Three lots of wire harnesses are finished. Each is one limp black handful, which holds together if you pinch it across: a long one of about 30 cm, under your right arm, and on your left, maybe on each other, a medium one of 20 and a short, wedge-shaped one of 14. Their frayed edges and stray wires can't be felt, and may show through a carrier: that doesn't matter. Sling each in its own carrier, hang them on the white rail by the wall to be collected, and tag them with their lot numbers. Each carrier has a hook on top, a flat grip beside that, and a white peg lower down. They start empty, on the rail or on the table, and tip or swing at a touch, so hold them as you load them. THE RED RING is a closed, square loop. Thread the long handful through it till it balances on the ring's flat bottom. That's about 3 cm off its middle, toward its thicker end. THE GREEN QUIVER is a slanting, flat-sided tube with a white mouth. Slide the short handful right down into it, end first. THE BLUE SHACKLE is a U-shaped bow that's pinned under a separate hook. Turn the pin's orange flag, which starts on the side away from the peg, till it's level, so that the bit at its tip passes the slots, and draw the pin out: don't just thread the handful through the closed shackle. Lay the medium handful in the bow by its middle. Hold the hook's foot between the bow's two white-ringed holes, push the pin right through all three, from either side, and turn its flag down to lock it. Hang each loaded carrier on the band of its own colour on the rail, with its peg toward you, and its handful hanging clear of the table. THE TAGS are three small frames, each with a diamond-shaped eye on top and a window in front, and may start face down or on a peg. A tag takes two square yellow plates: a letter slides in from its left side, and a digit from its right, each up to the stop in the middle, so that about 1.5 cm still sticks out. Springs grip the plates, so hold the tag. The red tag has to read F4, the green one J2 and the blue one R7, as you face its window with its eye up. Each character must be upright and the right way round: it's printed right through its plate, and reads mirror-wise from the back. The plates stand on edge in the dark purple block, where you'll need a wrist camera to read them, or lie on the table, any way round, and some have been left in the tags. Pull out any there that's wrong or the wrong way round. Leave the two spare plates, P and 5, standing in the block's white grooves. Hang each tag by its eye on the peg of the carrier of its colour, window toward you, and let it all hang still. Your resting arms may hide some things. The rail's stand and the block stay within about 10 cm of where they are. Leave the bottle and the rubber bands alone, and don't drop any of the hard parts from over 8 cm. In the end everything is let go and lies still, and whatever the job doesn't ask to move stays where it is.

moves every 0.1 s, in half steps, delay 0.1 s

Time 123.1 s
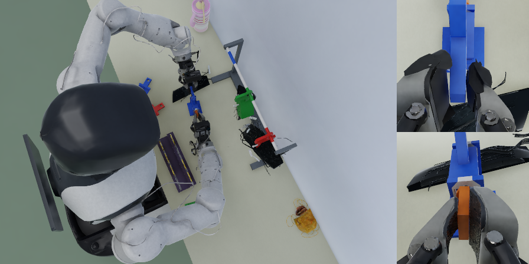C575 R503813358477499597597512522008e508751249 L492801379521569430404503474011e421707409

R500498500500500500493
R499498502500500500493
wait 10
R500500500489500541493
R500500500479500580493
R501500498477502592493
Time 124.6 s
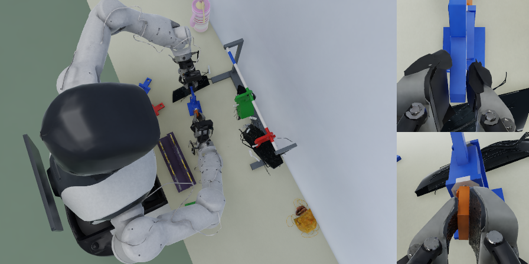C575 R503814358477500597592534521008e508751248 L492801379521569430404503474011e421707409

R501500498477502592493
R501500498477500592493
R501502498477500592493
R499502497477500592493
R499500497476500598493e478530476
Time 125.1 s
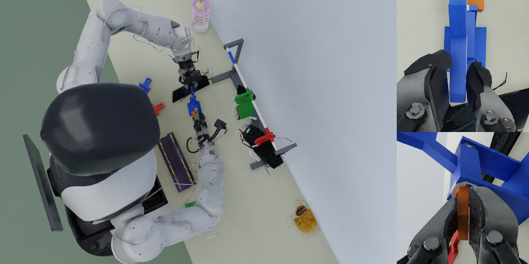C575 R501818357477503597535593506008e507753246 L492801379521569430404503474011e421707409

R499500497486500566493e481526479
R500498496496502531493
R501500487500502506493
R501500481
R504500476
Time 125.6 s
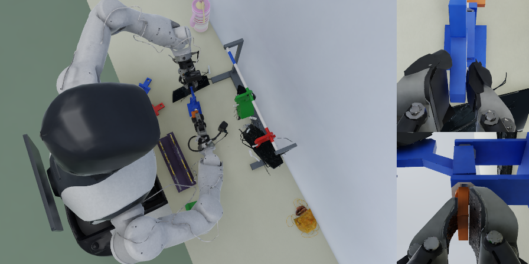C575 R499818356477503597500600497008e505757242 L492801379521569430404503474011e421707409

R504500474
R506502470e500508468
R508502466e498510462
R509500463
R507502462
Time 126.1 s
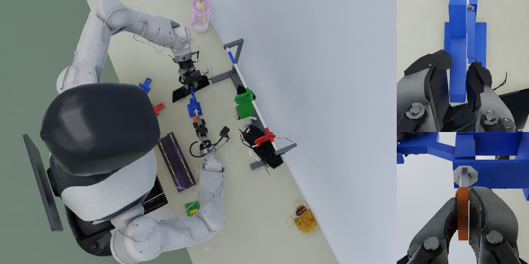C575 R501818349477503597500600497008e506757235 L492801379521569430404503474011e421707409

R509502463
R508502464
R509502463e496506464
R509504463e492508462
R510504465
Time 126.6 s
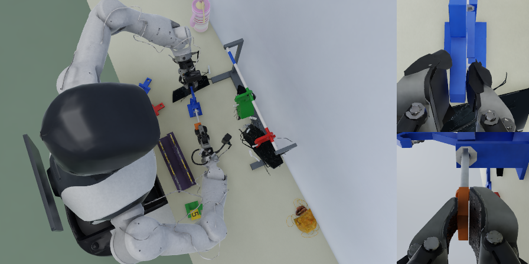C575 R503818340476503597500600497008e507756227 L492801379521569430404503474011e421707409

R506504470
R504506474
R502506484
R502506486
R501506483e488510482
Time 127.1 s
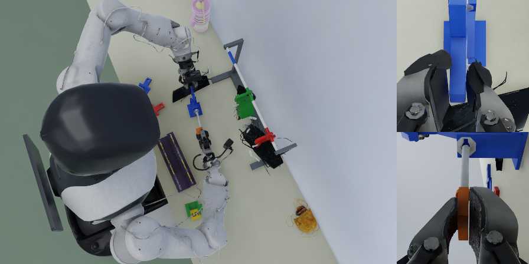C575 R505818335477502597500600498008e507756222 L492801379521569431404503474011e421707409

R504506480e485512479
R506506481
R502506484
R498508488
R499508493
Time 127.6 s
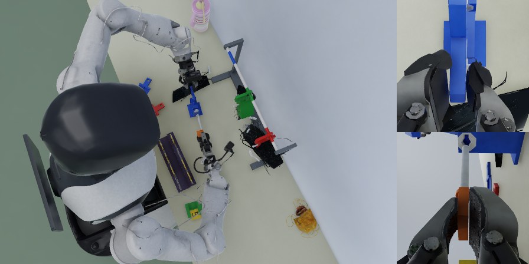C575 R506817332477502597500600498008e506757219 L492801379521569431404503474011e421707409

R498506495
R498506495
R500506496
R500508496
R500506496
R499504497
hold
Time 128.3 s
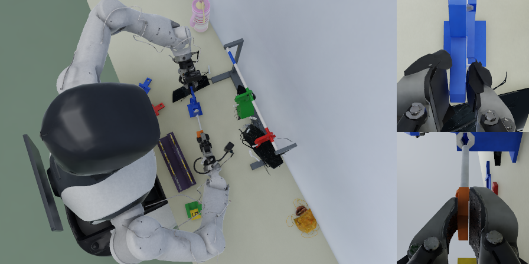C575 R505818332477502597500600498008e506757218 L492801379521569430404503474011e421706409

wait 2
R515500495498506499493 L500488500
R531498493494512498493 L500476500
R539496490493516497493 L502468501
R538490492493516497493 L502466501
R538492492493516497493 L504460500501496498491
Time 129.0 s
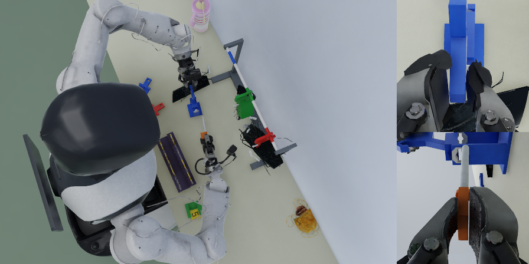C575 R511819329486507599501600493008e506756215 L491797379521569430404503474011e418704410

R539490495495516496493 L506456500501492498491e481470503
R523492497499508497493 L514460504498478499491e468470504
R508492501 L518468510500466500491
R504494502 L515472511501464498491
R506494502e493504495 L517470505501464498491
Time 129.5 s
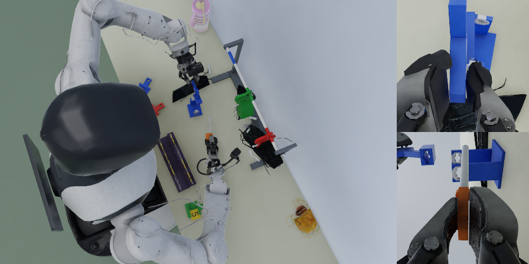C575 R516818328493511599502599489008e507754211 L495788380534569436411503455011e410699410

R506496502e493506495 L517468505500464500491
L516468504500464500491
L517468505501462498491
L516470504501464498491
L516468504498464499491
